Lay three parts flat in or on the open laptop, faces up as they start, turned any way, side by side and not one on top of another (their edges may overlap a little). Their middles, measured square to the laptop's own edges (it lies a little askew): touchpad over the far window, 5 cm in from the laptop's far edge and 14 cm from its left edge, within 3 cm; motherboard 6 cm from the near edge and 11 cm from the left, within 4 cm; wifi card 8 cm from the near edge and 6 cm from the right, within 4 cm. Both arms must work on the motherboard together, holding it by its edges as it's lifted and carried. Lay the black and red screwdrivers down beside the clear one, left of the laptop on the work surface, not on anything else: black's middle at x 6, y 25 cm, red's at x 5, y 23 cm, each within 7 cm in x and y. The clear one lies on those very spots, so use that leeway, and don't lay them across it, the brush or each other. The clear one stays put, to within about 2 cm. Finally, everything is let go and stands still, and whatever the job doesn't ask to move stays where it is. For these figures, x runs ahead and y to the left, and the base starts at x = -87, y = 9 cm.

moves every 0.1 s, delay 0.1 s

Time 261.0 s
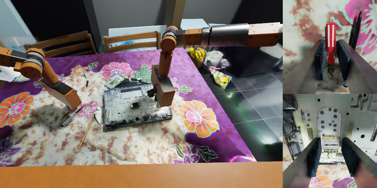C550 R523628344499600497481502598035e597534333 L421635341500600500585501447022e360521311 E500552

hold
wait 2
R500494500 L500494500
R500488500 L500488500
R500486501 L500486501
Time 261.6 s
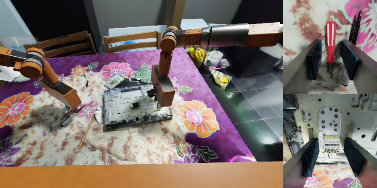C550 R523628343500600497481503598038e597534333 L421634341499600500585500448027e360520311 E500552

R500486501 L500485501
R500486501 L500485501
R500485500 L500485501
R500491500 L500492500
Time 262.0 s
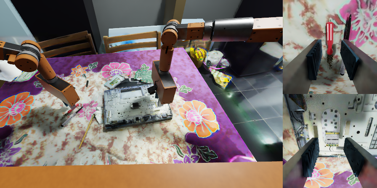C550 R523622343500600497481503598038e597531333 L421628340499600500585500447027e360517309 E500552

R500498501 L500498500
hold
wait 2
R501501510501502500500e500501500
R506504537503509502500e505505501
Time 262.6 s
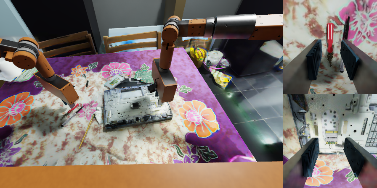C550 R523620344500600498482502598038e598530332 L421627341499600500585501447027e360516308 E500552

R517507568505517503500e511511502
R532510586507521503500e514515502
R543512586507522502500e515515502
R547510571506520501500e513513501
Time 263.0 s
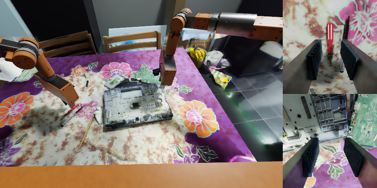C550 R531622373495600507506493600038e601533333 L421627341499600500585501447027e360516308 E500552

R534507544504513500500e509508500
R514503516501505500500e504504500
R502501502
hold
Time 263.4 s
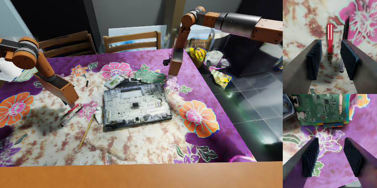C550 R543625390497599512522489597038e605537333 L421627341499600500585501447027e360516308 E500552

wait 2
L500500503500499500500e503499502
L500502512499494501500e509499506
L500504523498488502500e518500512
L502505533498483502500e525499516
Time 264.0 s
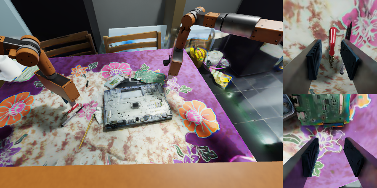C550 R543625390497599512522489597038e605537333 L421627345499600499588500453027e362516310 E500552

L504505540498480502500e531500518
L506504544499479502500e535501519
L509502546500479501500e536502518
L511500547502479500500e536503516
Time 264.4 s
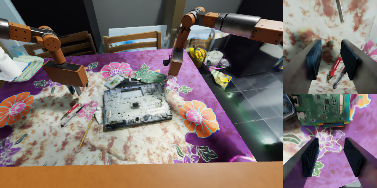C550 R543625390497599512522489597038e605537333 L422628362498600497598502481027e375516317 E500552

L513499544502481500500e535504514
L513498537502485500500e531505512
L512498528503489499500e523504508
L507499517502493499500e514502504
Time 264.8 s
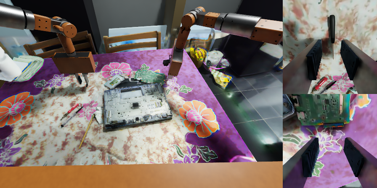C550 R543625390497599512522489597038e605537333 L427628379499600499600501507027e387517323 E500552

L503500506e506501502
hold
hold
hold
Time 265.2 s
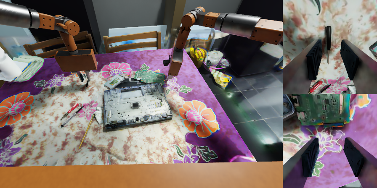C550 R543625390497599512522489597038e605537333 L428628382499600500599500512027e390518324 E500552

hold
L498504499500502500500
L495509498500504500500
L496512498500503500500
L498512499
L500510500
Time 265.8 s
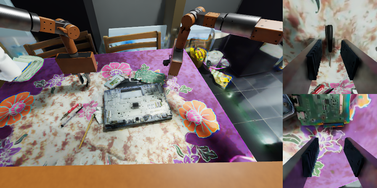C550 R543625390497599512522489597038e605537333 L428631381499600500600501508027e390519324 E500552

L500508500
L500507500
L500506500
L500506499
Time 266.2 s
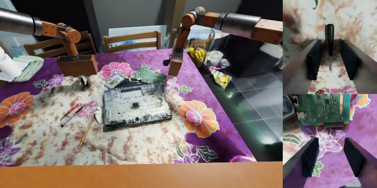C550 R543625390497599512522489597038e605537333 L427634381500600500600500508027e390521325 E500552

L500505500
L499505500
L499504500
hold
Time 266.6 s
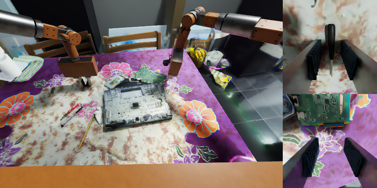C550 R543625390497599512522489597038e605537333 L427636381500600500600500508027e390522325 E500552

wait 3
L500500500500500500495
L500500500500500500495
L500501500500500500490
L500500500500500500490
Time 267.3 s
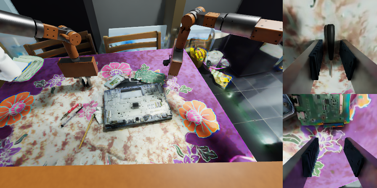C550 R543625390497599512522489597038e605537333 L427637381500600500600500508022e390523325 E500552

L500500500500500500490
L500500500500500500492
L500500499499500500493
L500500500500500500495
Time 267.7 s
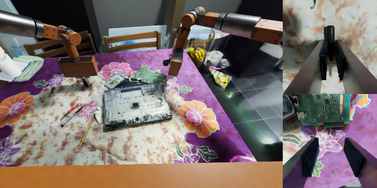C550 R543625390497599512522489597038e605537333 L427637382500600500600500508009e390523325 E500552

L500500500500500500495
L500500500500500500495
L501500500500500500495
L500485498500501500505
L499471498
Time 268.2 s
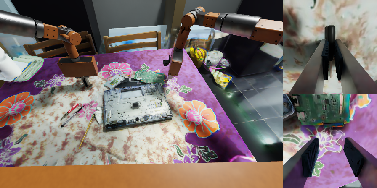C550 R543625390497599512522489597038e605537333 L427636381499600500600501508007e389522325 E500552

L494475487500507500500
L489486474500513500500
L493494482500508500500
L492497483500509500500
